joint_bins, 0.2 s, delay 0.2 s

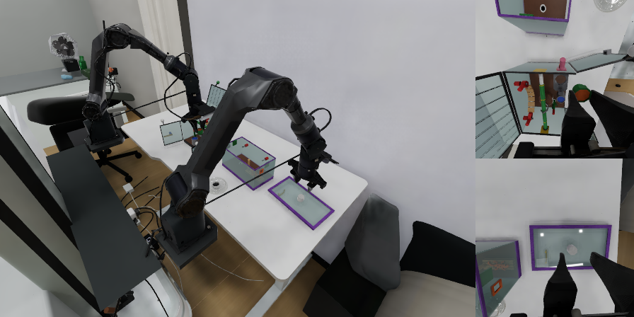R joints -15 127 -72 16 26 -22, 420 -378 93, 23 6 -97, -7 -99 -8, 47. L joints -31 116 -70 3 47 54, 318 108 159, 4 0 -100, -100 -3 -4, 30. Camera -149 -625 653, 55 57 -61, 72 -69 0

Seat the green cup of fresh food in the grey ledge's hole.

128 128 128 128 128 128 124 129 135 127 128 124 127 52
